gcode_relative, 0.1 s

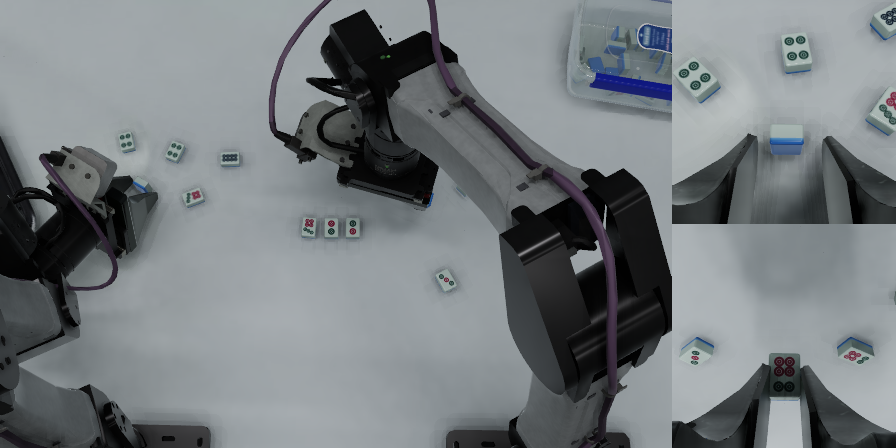R 290 -98 67, -1 -1 -100, 96 -28 0, 16. L 309 238 23, 82 -48 -30, -50 -86 1, 35. Camera -10 -15 860, 32 1 -95, 2 -100 -1

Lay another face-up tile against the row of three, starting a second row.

T1 G91 G1 X4.1 Y2.5 Z2.4 A3.9 B-2.2 C-4.8 S8.8
T2 G91 G1 X-1.4 Y-0.4 Z3.2 A-0.6 B1.3 C0.0 S34.7
